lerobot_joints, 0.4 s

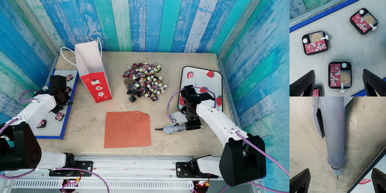R joints 13 81 54 -63 8 -84, 222 -277 76, 1 -15 -99, 99 14 -1, 69. L joints 6 86 54 -37 -30 -53, 308 421 86, 24 52 -82, 90 -43 -1, 59. Camera -45 -38 839, 47 -1 -88, 1 -100 2
{"right_j1.pos": 13.4, "right_j2.pos": 81.4, "right_j3.pos": 53.9, "right_j4.pos": -63.3, "right_j5.pos": 8.3, "right_j6.pos": -84.5, "right_grip.pos": 76, "left_j1.pos": 5.8, "left_j2.pos": 86.4, "left_j3.pos": 54.0, "left_j4.pos": -37.4, "left_j5.pos": -29.7, "left_j6.pos": -52.7, "left_grip.pos": 65}

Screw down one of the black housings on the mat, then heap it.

{"right_j1.pos": 13.5, "right_j2.pos": 79.0, "right_j3.pos": 54.6, "right_j4.pos": -66.3, "right_j5.pos": 8.9, "right_j6.pos": -85.0, "right_grip.pos": 77, "left_j1.pos": 5.8, "left_j2.pos": 86.4, "left_j3.pos": 54.0, "left_j4.pos": -37.4, "left_j5.pos": -29.7, "left_j6.pos": -52.7, "left_grip.pos": 64}
